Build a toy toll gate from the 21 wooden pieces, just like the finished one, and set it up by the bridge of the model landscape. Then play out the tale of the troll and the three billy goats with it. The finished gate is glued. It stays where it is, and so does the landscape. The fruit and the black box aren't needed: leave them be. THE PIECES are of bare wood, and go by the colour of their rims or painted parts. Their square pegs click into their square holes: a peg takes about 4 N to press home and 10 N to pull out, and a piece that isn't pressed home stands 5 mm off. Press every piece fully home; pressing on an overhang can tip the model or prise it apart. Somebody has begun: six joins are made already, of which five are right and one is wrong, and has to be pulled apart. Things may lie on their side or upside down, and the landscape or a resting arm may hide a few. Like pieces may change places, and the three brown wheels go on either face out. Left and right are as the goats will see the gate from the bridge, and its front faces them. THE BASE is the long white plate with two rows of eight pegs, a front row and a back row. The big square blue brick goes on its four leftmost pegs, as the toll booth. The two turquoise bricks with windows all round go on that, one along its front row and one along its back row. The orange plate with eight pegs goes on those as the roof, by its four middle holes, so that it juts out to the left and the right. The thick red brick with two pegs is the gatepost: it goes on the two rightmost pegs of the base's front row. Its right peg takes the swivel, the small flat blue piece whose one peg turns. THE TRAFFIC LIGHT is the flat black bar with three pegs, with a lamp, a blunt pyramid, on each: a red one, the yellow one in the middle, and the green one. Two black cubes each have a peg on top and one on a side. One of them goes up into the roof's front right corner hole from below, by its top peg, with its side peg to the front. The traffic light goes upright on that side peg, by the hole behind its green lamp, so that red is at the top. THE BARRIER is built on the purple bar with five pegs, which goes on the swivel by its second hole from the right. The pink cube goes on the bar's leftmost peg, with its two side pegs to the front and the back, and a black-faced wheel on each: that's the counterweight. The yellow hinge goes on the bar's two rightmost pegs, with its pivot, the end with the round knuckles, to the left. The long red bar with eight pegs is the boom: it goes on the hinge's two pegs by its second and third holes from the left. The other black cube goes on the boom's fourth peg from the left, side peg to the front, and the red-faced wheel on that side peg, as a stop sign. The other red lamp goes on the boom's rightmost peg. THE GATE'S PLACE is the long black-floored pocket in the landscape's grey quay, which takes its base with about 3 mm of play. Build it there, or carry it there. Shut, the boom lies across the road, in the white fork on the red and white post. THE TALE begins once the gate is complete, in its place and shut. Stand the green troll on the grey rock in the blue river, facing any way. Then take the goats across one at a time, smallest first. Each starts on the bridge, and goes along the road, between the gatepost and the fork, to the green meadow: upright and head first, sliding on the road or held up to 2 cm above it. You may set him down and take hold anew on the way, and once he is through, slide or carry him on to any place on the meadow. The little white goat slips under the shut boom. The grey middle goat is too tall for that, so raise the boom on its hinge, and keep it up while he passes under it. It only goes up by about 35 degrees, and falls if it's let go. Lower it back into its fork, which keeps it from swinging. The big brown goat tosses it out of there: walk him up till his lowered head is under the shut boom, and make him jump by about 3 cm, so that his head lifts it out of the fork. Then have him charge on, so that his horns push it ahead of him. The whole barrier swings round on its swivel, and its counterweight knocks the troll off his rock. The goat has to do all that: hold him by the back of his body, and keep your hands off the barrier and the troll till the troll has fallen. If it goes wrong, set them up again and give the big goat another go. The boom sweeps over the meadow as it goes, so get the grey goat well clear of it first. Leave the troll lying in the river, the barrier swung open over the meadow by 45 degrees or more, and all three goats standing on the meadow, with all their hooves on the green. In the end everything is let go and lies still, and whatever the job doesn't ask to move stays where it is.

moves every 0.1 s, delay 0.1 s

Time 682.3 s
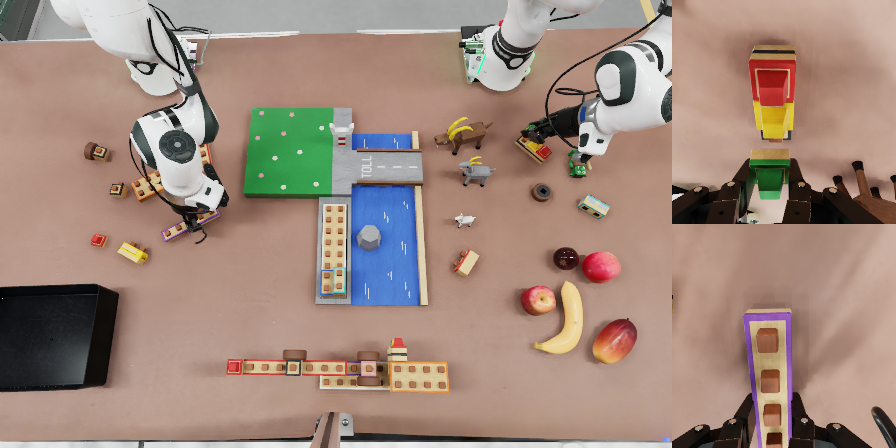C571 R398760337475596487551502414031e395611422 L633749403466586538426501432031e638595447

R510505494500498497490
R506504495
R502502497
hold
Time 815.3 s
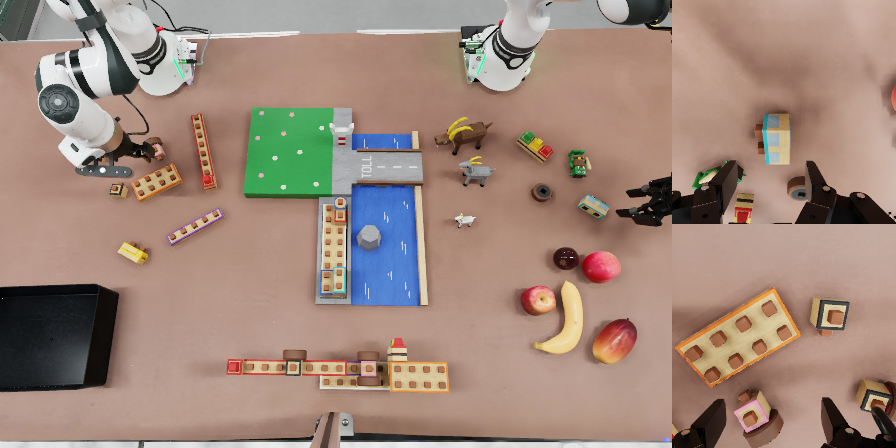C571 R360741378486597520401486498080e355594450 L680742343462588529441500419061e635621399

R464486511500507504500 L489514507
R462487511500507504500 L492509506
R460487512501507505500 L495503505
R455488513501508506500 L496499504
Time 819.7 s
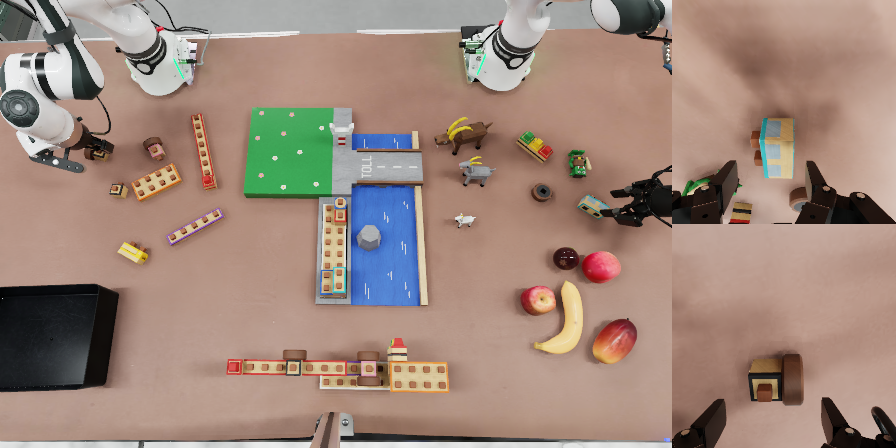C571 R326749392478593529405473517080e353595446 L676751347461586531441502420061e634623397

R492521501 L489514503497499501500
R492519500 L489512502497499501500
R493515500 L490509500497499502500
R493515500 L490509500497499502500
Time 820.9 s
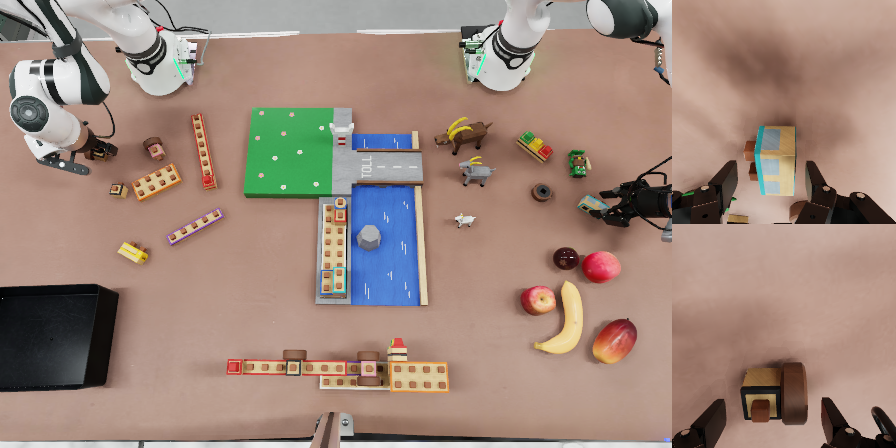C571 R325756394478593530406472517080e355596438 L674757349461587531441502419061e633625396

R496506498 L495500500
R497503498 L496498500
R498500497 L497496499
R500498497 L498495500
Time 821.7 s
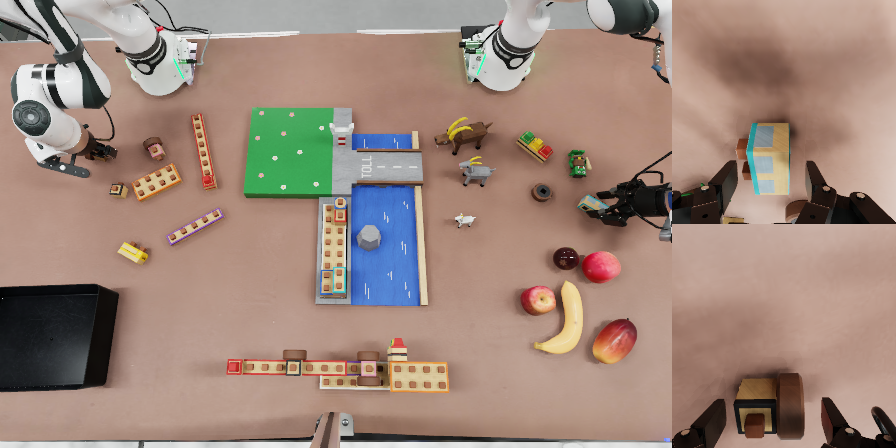C571 R323757393476593530406471516080e356597435 L672757349460587529441500419061e633623396

R502499501
R502499501
R502499501
R502499501
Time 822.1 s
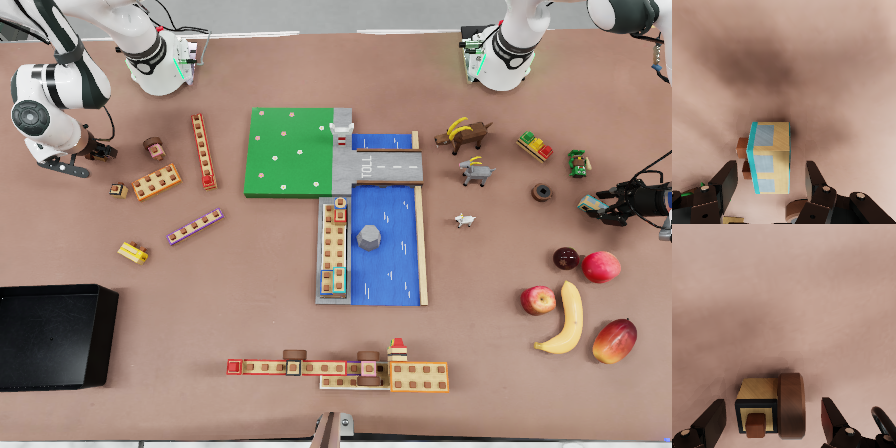C571 R323757393477593530406471516080e356597435 L672757349460587529441500419061e633623397

R502499501
R502499501
R502499501
R502499501500501500460 L501501500500500500460
R502499501500501500460 L501501500500500500460
R502499501500501500460 L501501500501500500460
R501499501500500500460 L501501500501500500460
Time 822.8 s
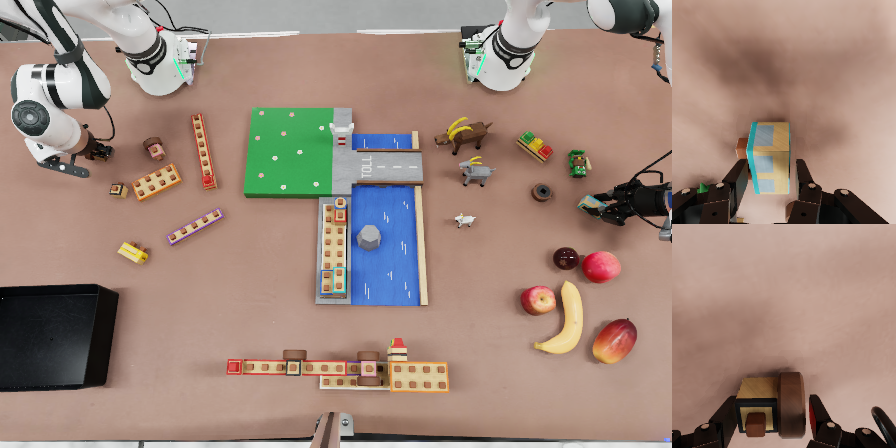C571 R323757393477593530406471517057e356597435 L672757349460587529441500419038e633623397

R501499500500500500460 L501501500501500500468
R501499500500500500460 L501501500501500500469
R501499500500500500460 L501501501501500500468
hold
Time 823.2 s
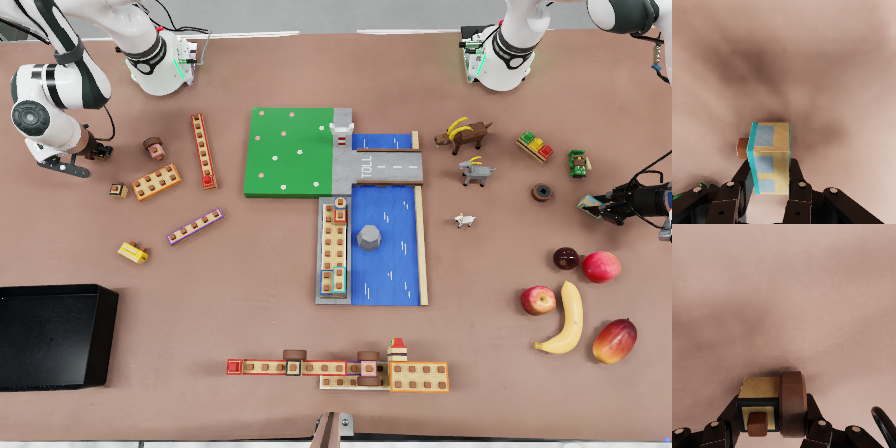C571 R324757394477592530406471516052e356597435 L672757349460587529441500419032e633623397

hold
hold
hold
hold
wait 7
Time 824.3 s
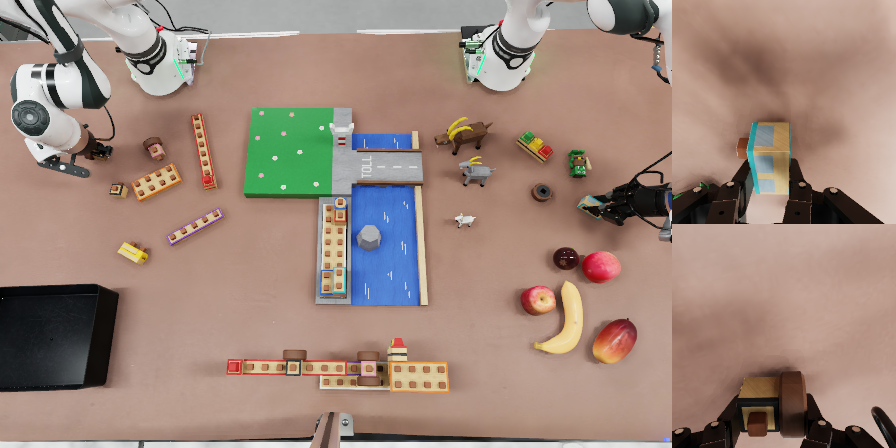C571 R324757393477593530406471516052e356597435 L672757349460587529441500419032e633623396

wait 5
R500493501
R500486501
R500479500
R500474498
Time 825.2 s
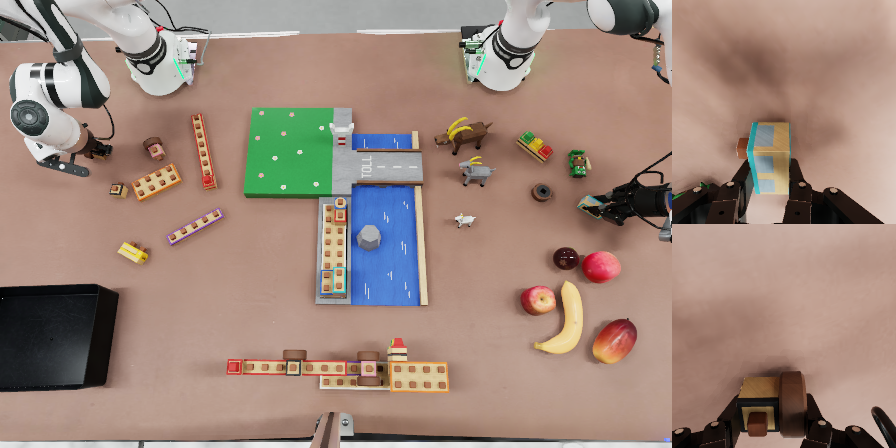C571 R324756394477592532406471517052e355596437 L672757349460587529441500419032e633624396

R503472495
R506472494
R517473489498496500490
R527475485499494499490
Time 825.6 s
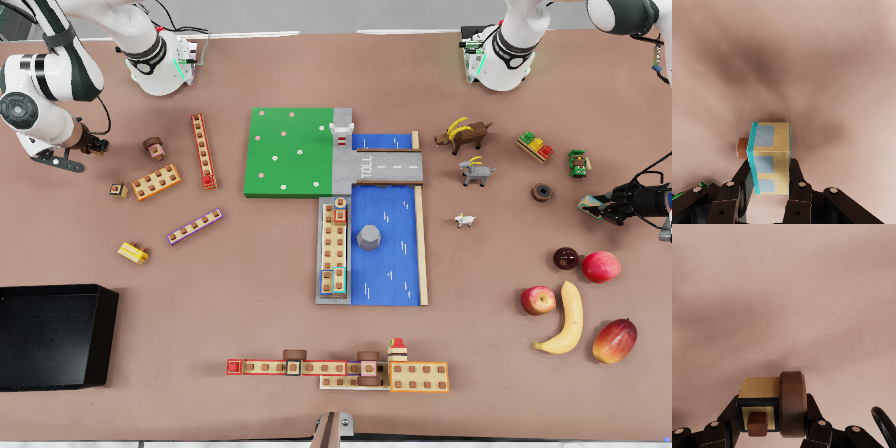C571 R326748394479593532405473517052e352595447 L672757349460587529441500419032e633624396

R526481485499494499490
R532486484499495498490
R535489482500495497490
R539490480500494497490
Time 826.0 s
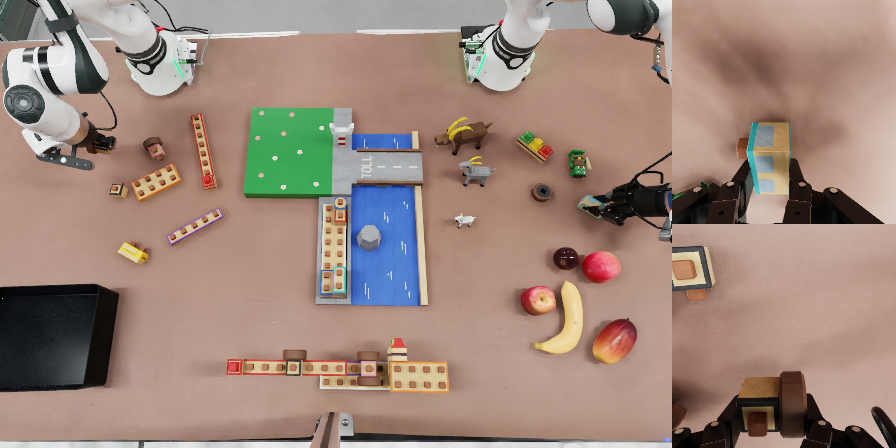C571 R337743390480594529404476512052e351594453 L672757349460587530441500419032e633624396

R529492482501494498490
R531493483501493497490
R533493485501493496490
R539493485501491495490
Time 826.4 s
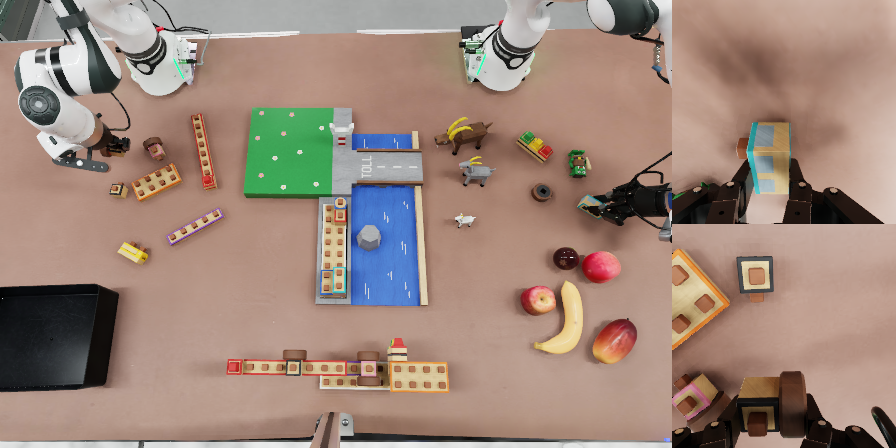C571 R347741387482594529403479507052e352594453 L672757349460587530441501419032e633624396

R530494487501492496490
R532494490500492496490
R535494494500492496490
R541493497500491495490
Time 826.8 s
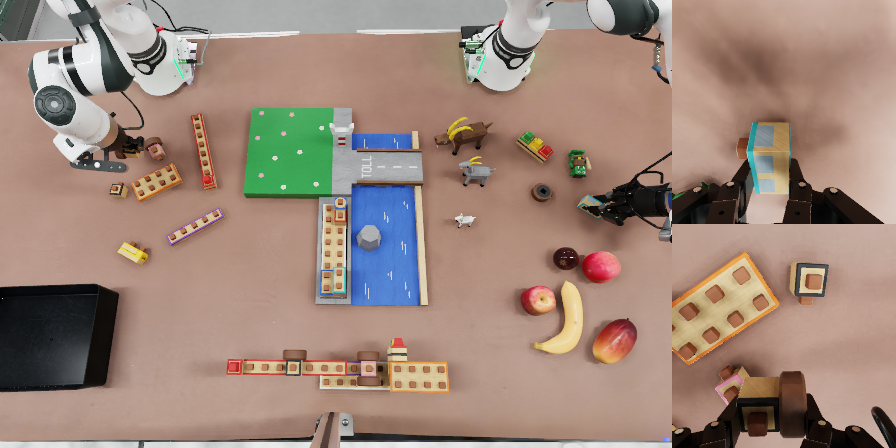C571 R358739385484595528401483500052e354594452 L672757349460587530441501419032e633624396

R533494497500492496490
R534493502500492495490
R535493506500491495490
R540492511500491494490
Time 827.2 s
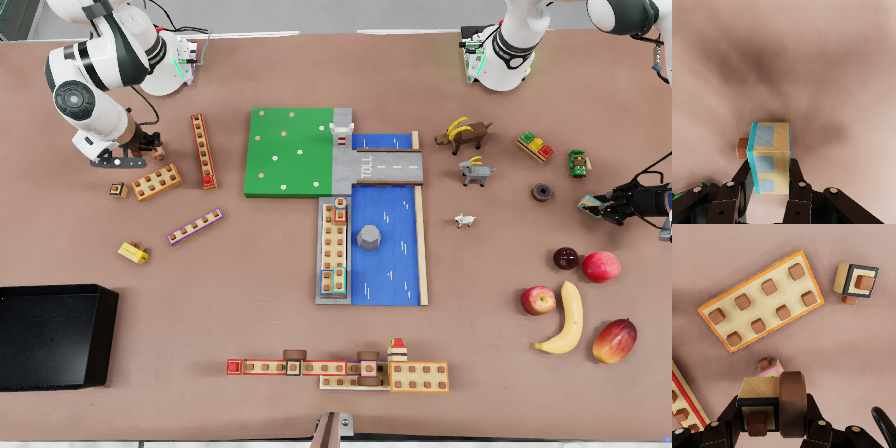C571 R369738386485595527401487493052e354594453 L672757349460587530441501419032e633624396

R532494510500492495490
R533496514500492495490
R534497517500492494490
R539497521499492494490
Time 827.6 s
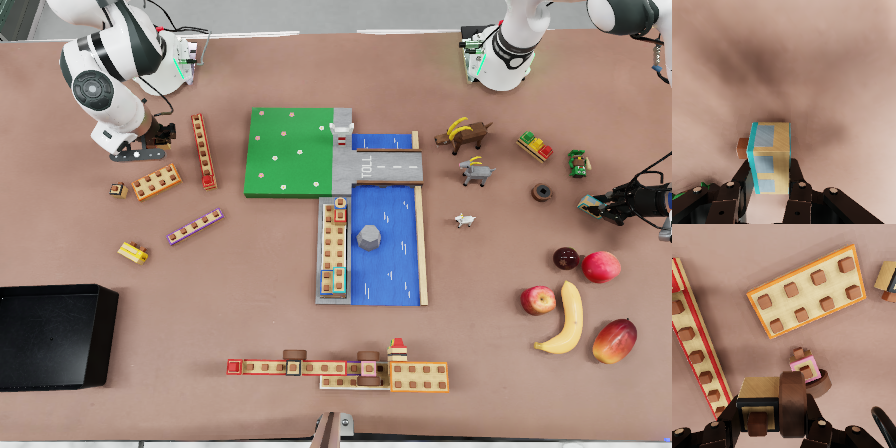C571 R380736390487595527402491485052e353594455 L672757349460587530441501419032e633624396

R531498517499493495490
R530503516499493495490
R528508514499495495490
R527512512498495495490
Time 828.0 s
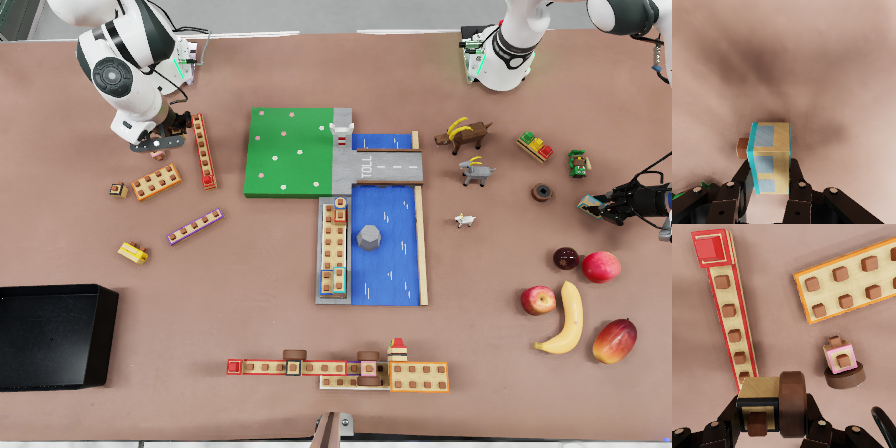C571 R390736396489596527403495478052e352594457 L672757349460587530441501419032e633624396

R524513508498495496490
R516516503498496497490
R509518498498497497490
R504520494498498498490
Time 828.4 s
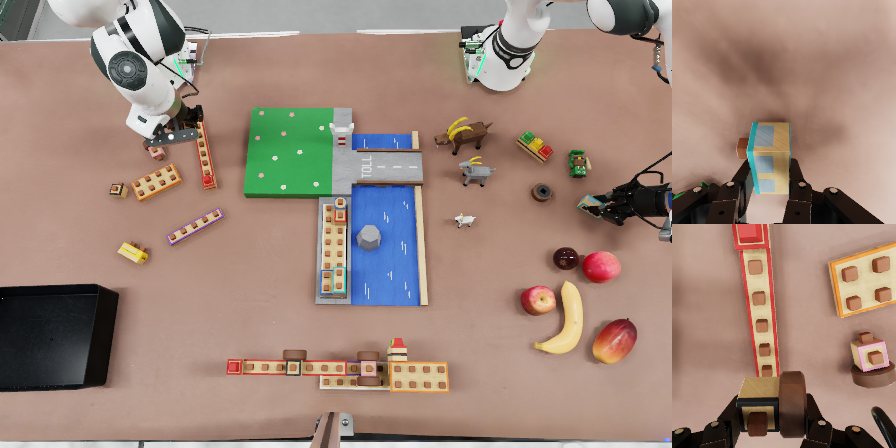C571 R396738400491596527403498475052e353594457 L672757349460587530441501419032e633624396

R502521493
R501522492
R502522492
R502521492
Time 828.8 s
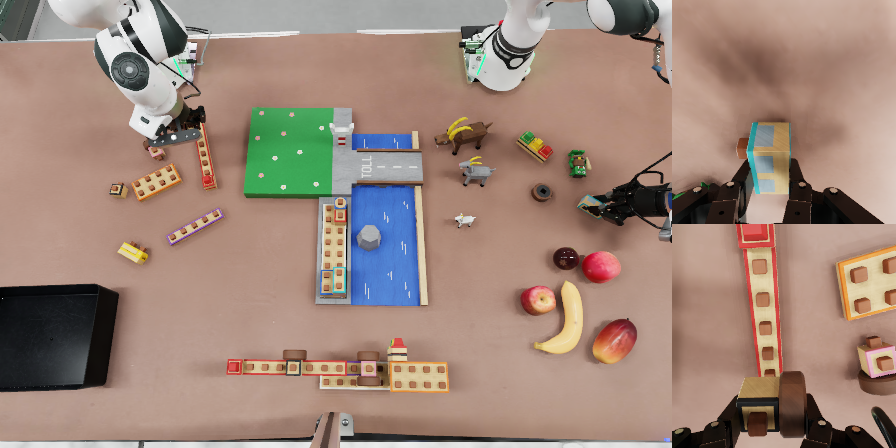C571 R396740401492596526403499474052e354594456 L672757349460587530441501419032e633624396

R502521492499498499490
R501518492
R501515492
R500512492
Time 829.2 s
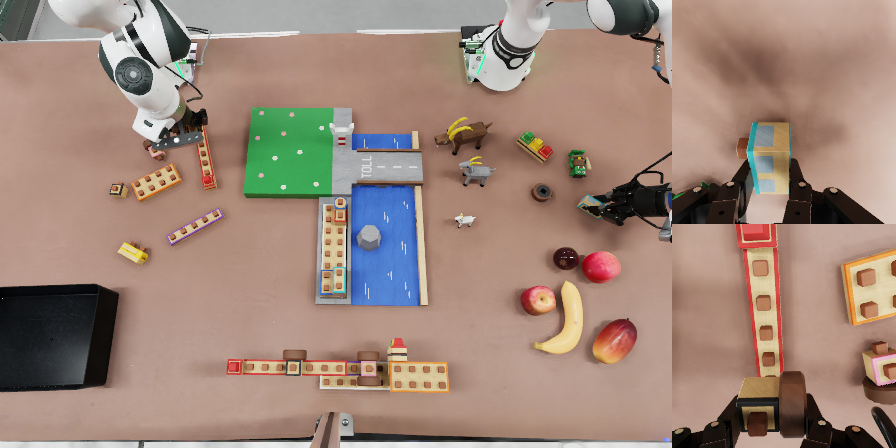C571 R397743401492596526404499473052e356593453 L672757349460587530441501419032e633624396

R501510492
R501510492
R501510492
R500509494
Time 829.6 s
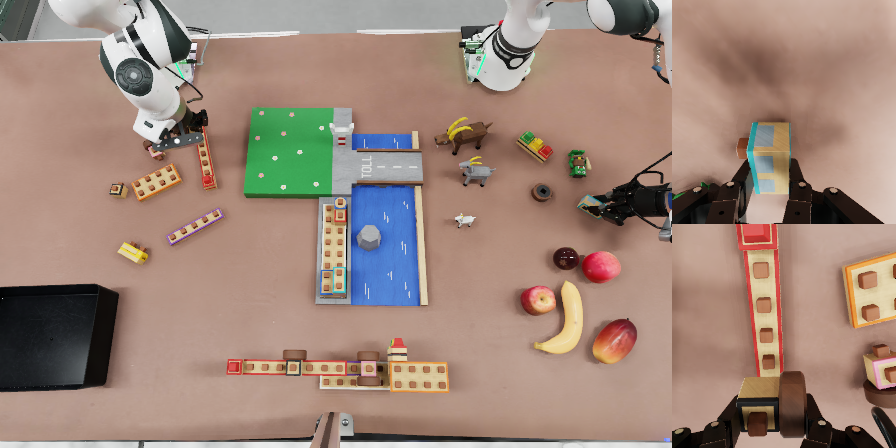C571 R397744400492596525404499473052e357593453 L672757349460587530441501419032e633624396

R499507496
R500504497
R501501498
R501498498
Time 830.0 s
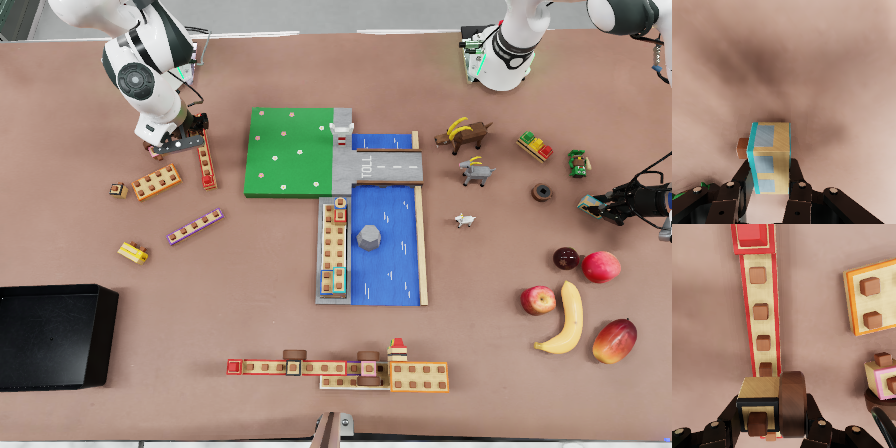C571 R396747399492597525404499472052e359594450 L672757349460587530441501419032e633624396

R501497498
R501497499
R500498500
hold
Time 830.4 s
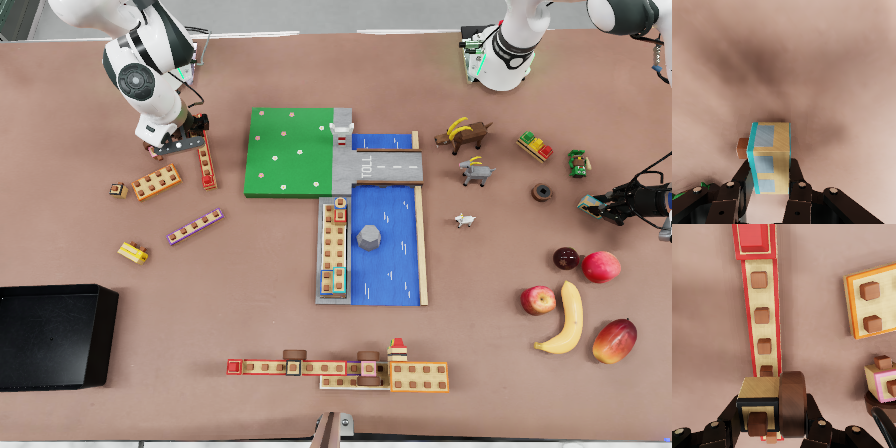C571 R397747399492597524404499472052e360594450 L672757349460587530441501419032e633624396

R499499501
R499499501
R500499501
R500499502
R499503502
R499506502
R499507502
R499510502
R499512502
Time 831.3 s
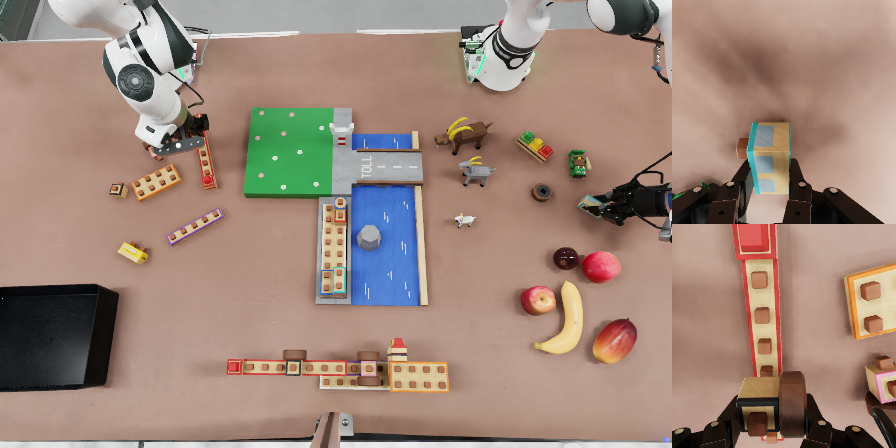C571 R397747399493597525404500472052e360594450 L672757349460587530441501419032e633624396

R499513501
R500514499
R500515499
R500512498
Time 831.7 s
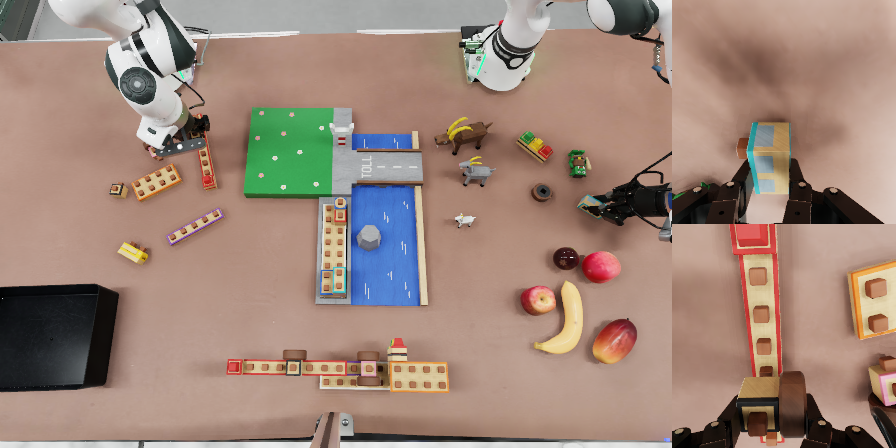C571 R397749399492596526404500472052e362594448 L672757349460587530441501419032e633624396

R499510498
R499507498
R500505498
R501505498
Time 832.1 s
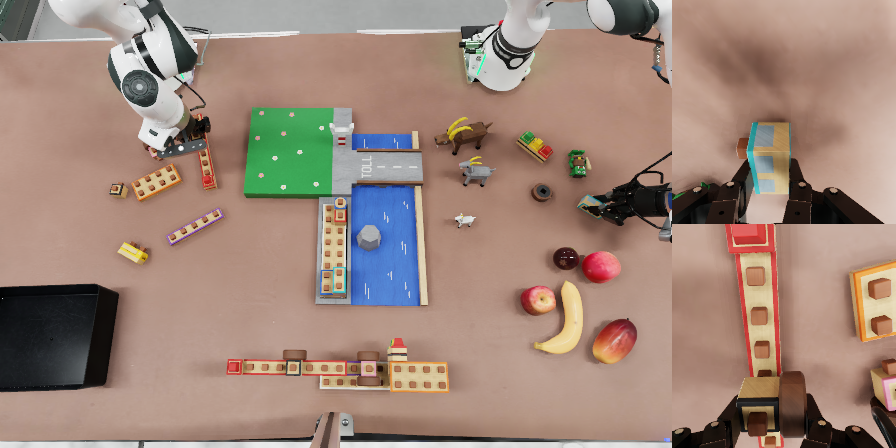C571 R396750400492596526404499472052e363594447 L672757349460587530441501419032e633624396

R501505498
R500505499
R499504500
R499503501
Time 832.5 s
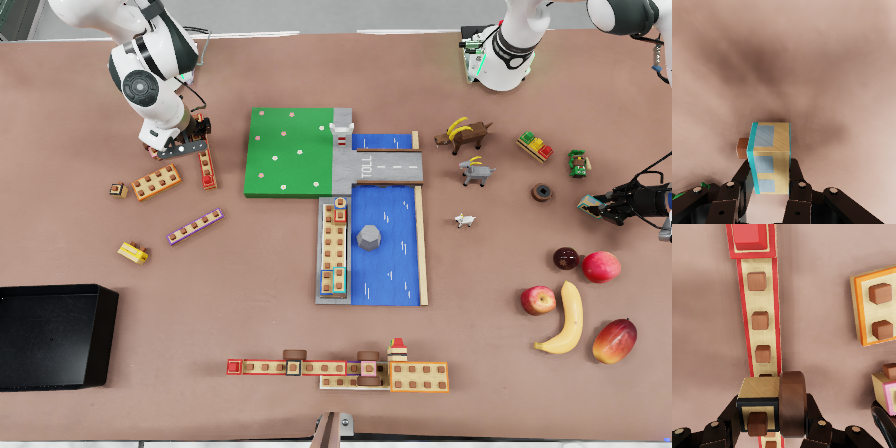C571 R397751399492597525404499472052e364594446 L672757349460587530441501419032e633624396

hold
hold
hold
hold
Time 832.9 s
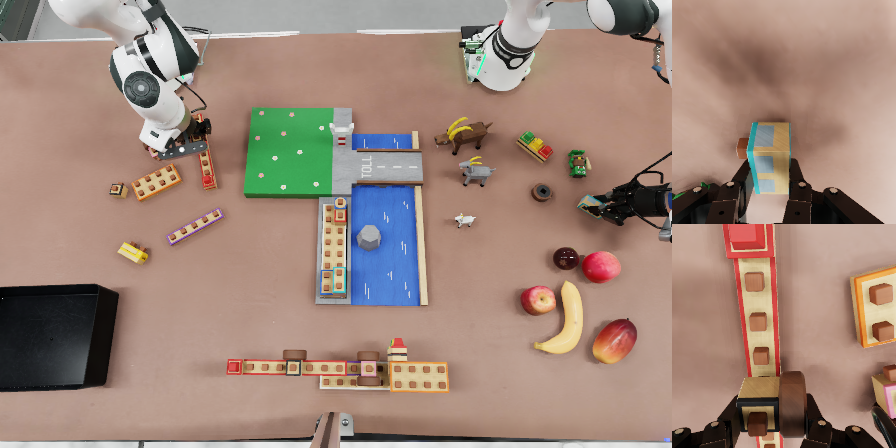C571 R397752399492597525404499472052e365594445 L672757349460587530441501419032e633624396

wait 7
R501500500
hold
hold
R500501500
hold
hold
hold
R500501499
R500502499
hold
hold
R499502500
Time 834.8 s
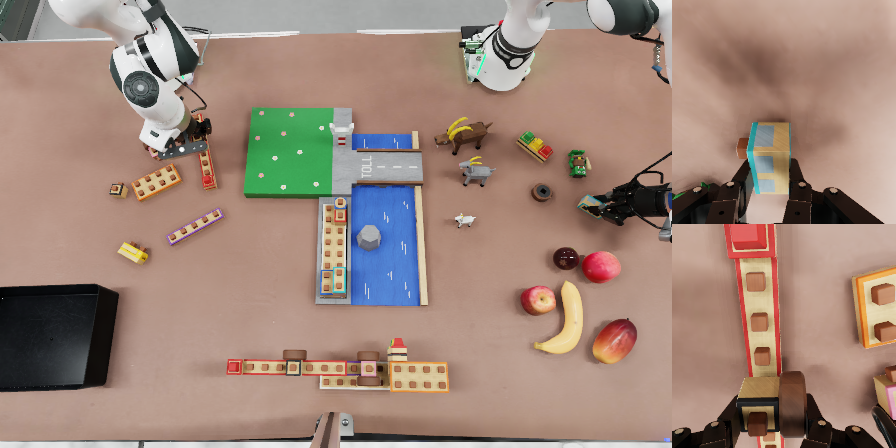C571 R397752399493597525404500472052e365594445 L672757349460587530441501419032e633624396

R499502500
R500502500
R500502500
R500503499
R500503499
R499503499
R500503499
R500503499
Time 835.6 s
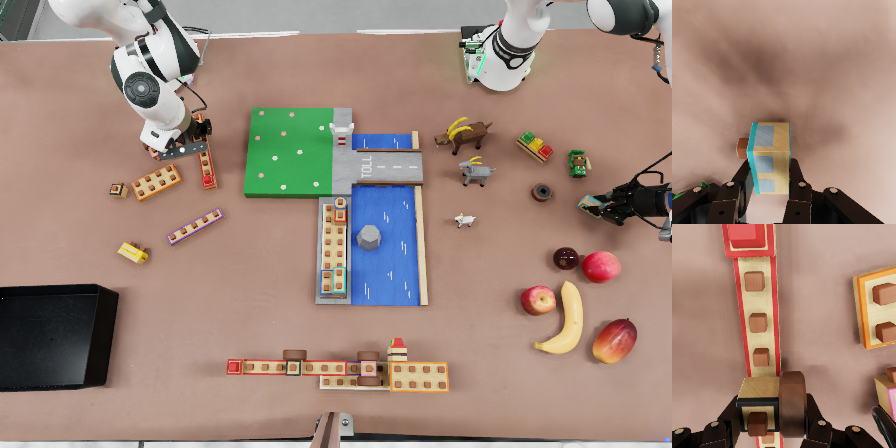C571 R397753399492597525404500472052e366595445 L672757349460587530441501419032e633624396

R500503499
R499503500
R498504501
R498504501501500501490
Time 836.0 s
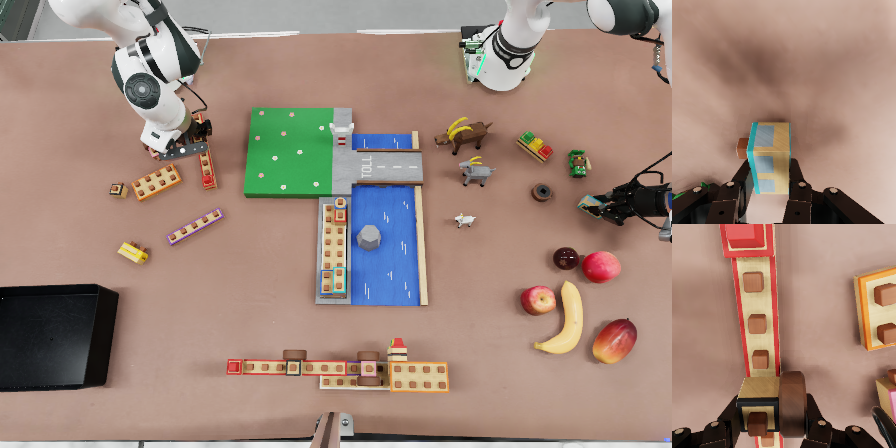C571 R397754399492597525404500472052e366595444 L672757349460587530441501419032e633624396

R497505502
R496506503
R496507503501499502490
R495508504
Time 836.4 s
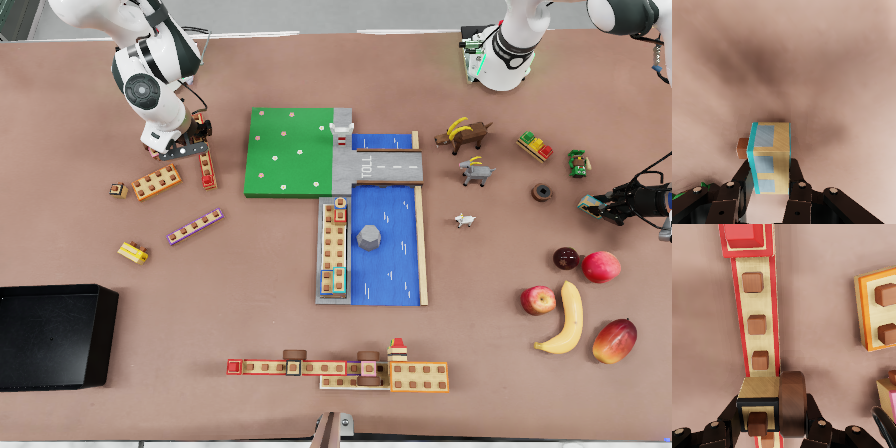C571 R397754399493597525404500473052e367595444 L672757349460587530441501419032e633624396

R495508504
R496505503
R497503502
R497502502
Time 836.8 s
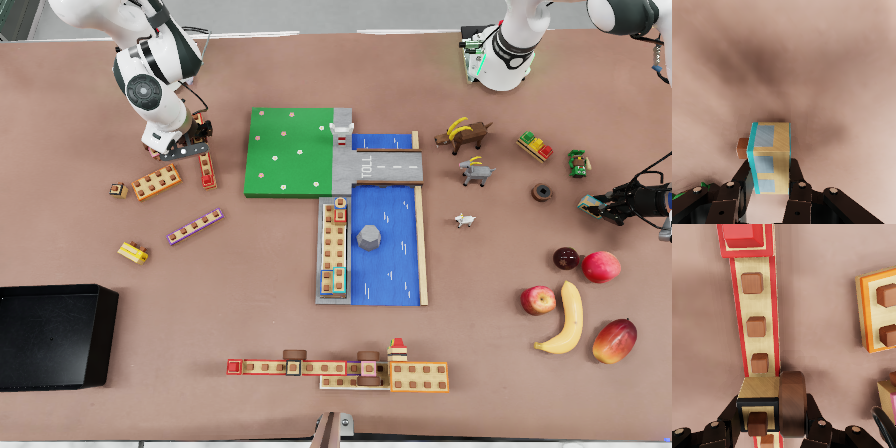C571 R396755399492597525404499472052e367595443 L672757349460587530441501419032e633624396

R498501501
R498501501
R498501501
R498501501
R498501501
R498501501
R498501501
R498501501
R498501501
R498501501
R498501501
R498501501
R499500501
R500500501500500500490
R500500501500500500516
R500500501500500500516
R500500501500500500516
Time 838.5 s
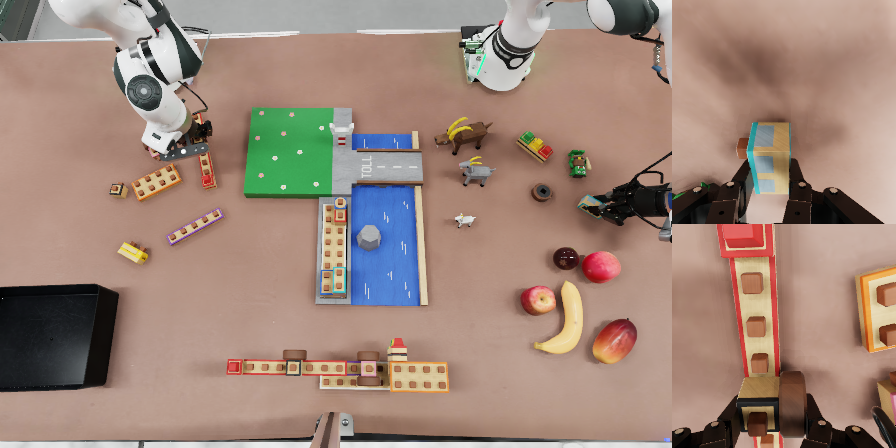C571 R396755399492597525404499472057e368595443 L672757349460587530441501419032e633624396

R500499501500500500511
R501498499
R502497498
R503496498
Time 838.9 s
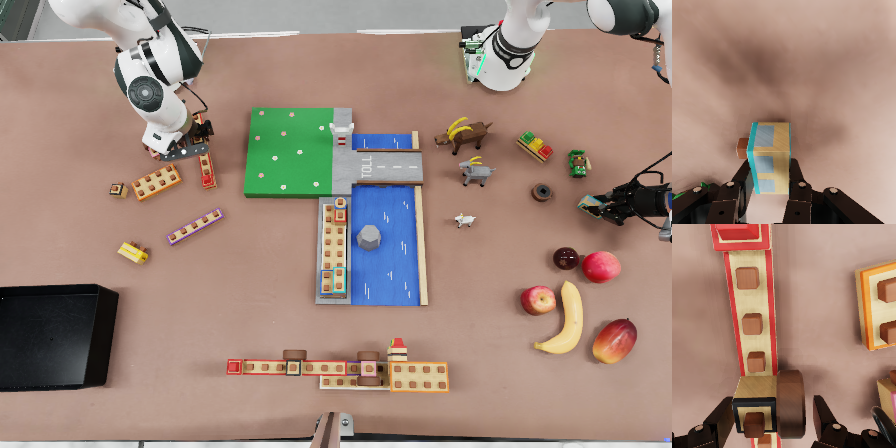C571 R395756400491596526404498472068e368595442 L672757349460587530441501419032e633624396

R503496498
R503496498
R502496498
R502497499
R501497500
R501497500
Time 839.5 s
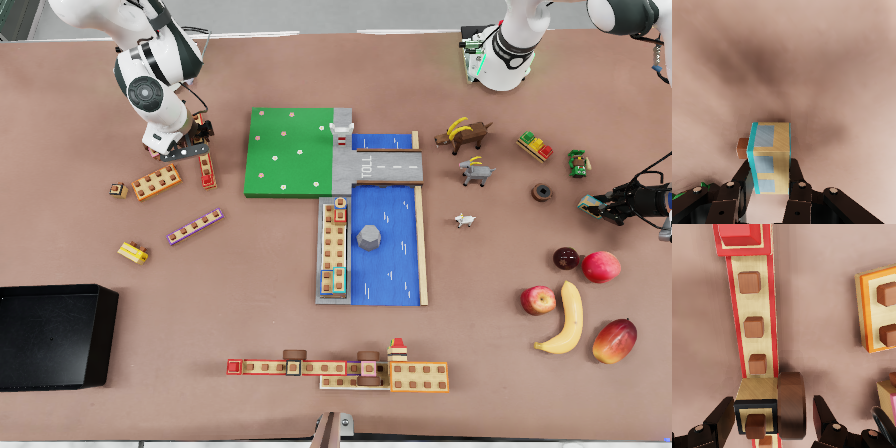C571 R396756399491596525404499472068e368595442 L672757349460587530441501419032e633624396

R501498501
hold
R499500502
R498500503
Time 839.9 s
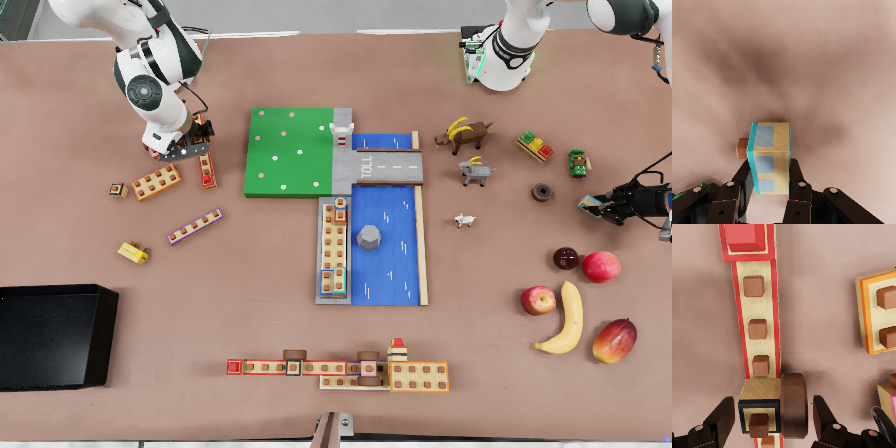C571 R397755399492597524404499472068e368595443 L672757349460587530441501419032e633624396

R498501503
R498500503
R499500502
hold
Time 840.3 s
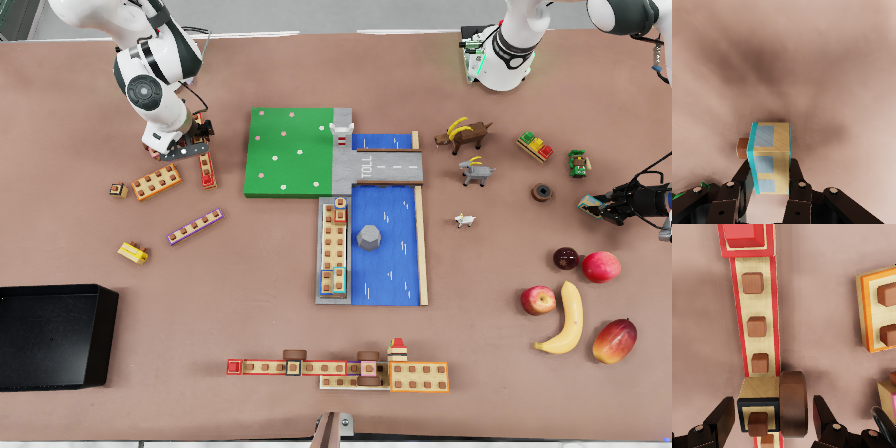C571 R396755400492597525404499472068e368595443 L672757349460587530441501419032e633624396

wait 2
L501494500
L501486500
R500489497 L500479499
R501478494 L499472498
